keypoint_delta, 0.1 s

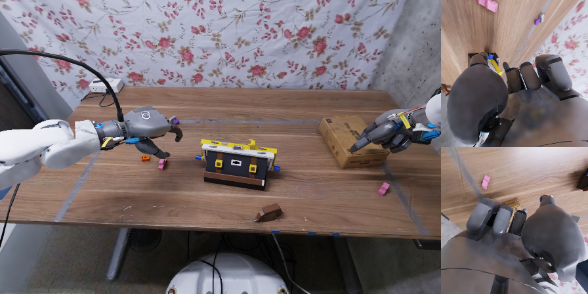R 386 469 435, -44 90 -8, -68 -39 -62, 42, tips -43 -135 237, -42 -188 238, -13 -138 139, 5 -143 129, 24 -149 124. L -154 483 460, 15 95 29, 47 -32 82, 41, tips -59 142 226, -58 192 226, -25 148 130, -6 153 123, 13 163 111. Camera 617, -1 73 69, 100 1 0

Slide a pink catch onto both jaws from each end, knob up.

R515524477515504506506506500r500500500 L490506512498504496500502483
